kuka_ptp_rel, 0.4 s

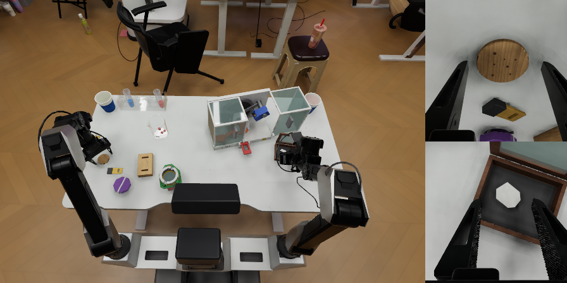R joints -7 97 -36 -12 10 -14, 352 -345 58, 70 10 -71, 17 -99 2, 46. L joints 20 129 -96 60 -2 -23, 345 444 18, 0 0 -100, 68 -74 0, 68. Camera -93 -26 896, 51 -1 -86, 0 -100 1

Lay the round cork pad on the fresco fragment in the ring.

R: PTP_REL {A1 -0.60, A2 0.44, A3 -0.17, A4 0.55, A5 0.59, A6 -1.28}
R: GRIP(46.0)
L: PTP_REL {A1 0.12, A2 0.06, A3 -0.36, A4 0.24, A5 -0.32, A6 0.17}
L: GRIP(39.2)
